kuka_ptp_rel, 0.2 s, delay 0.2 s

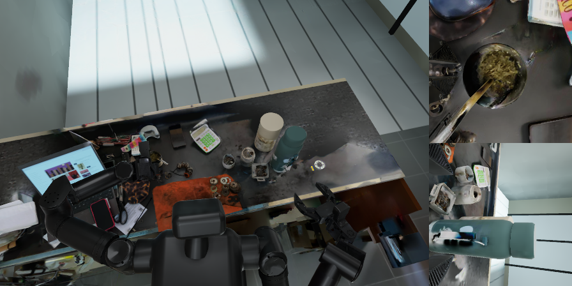R joints 41 -11 -73 -139 -42 33 64, 270 -434 226, 89 39 -24, 41 -91 0, 103. L joints 90 114 75 -118 142 18 62, 434 230 19, 30 -2 -95, 14 -99 7, 18. Camera -93 -48 1276, 48 -2 -87, -3 -100 0

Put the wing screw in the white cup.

L: PTP_REL {A1 -0.07, A2 0.00, A3 0.08, A4 0.03, A5 -0.11, A6 0.10, A7 -0.13}
L: GRIP(1.2)
